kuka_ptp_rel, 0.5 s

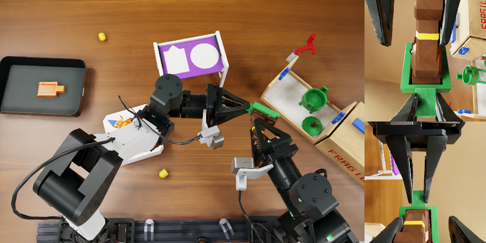R joints 31 14 19 -13 9 -85, 219 -146 248, 91 37 -15, 17 -1 99, 43. L joints -34 105 50 53 57 81, 275 -123 229, -5 -100 -1, -18 1 -98, 18. Camera 29 22 903, 30 0 -95, -1 -100 0

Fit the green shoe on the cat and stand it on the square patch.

R: PTP_REL {A1 1.93, A2 -4.58, A3 0.77, A4 -6.17, A5 2.05, A6 0.18}
R: GRIP(43.9)
L: PTP_REL {A1 -0.08, A2 0.15, A3 -0.12, A4 0.27, A5 -0.10, A6 0.00}
L: GRIP(2.7)
